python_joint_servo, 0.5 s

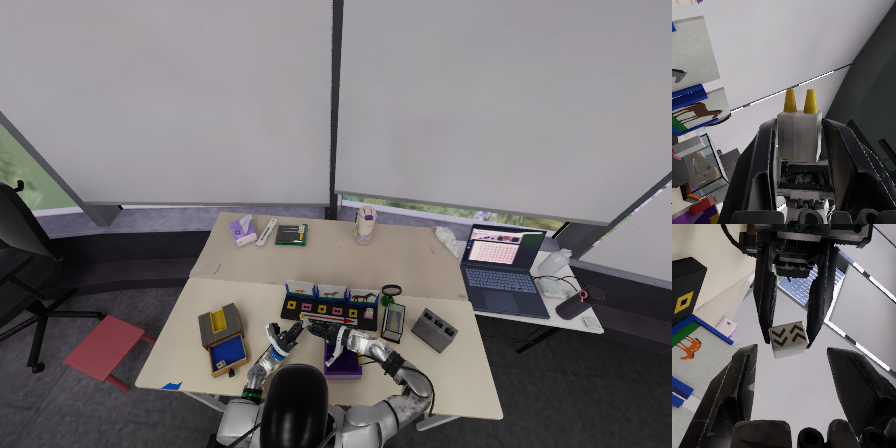R joints -50 -64 52 -17 -62 -23 -12, 272 16 159, 27 95 -17, -51 29 81, 44. L joints -4 6 3 -6 -85 37 -36, 285 51 153, 66 -56 50, -48 19 85, 28. Camera -56 -62 1019, 67 3 -74, 8 -100 3
right.servo_j([-0.874, -1.108, 0.906, -0.293, -1.082, -0.398, -0.210])
right.gripper.move(0.044)
left.servo_j([-0.061, 0.104, 0.046, -0.108, -1.482, 0.648, -0.632])
left.gripper.move(0.028)

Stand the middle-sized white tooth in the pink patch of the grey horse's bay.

right.servo_j([-0.906, -1.033, 0.932, -0.263, -1.104, -0.385, -0.154])
right.gripper.move(0.000)
left.gripper.move(0.000)
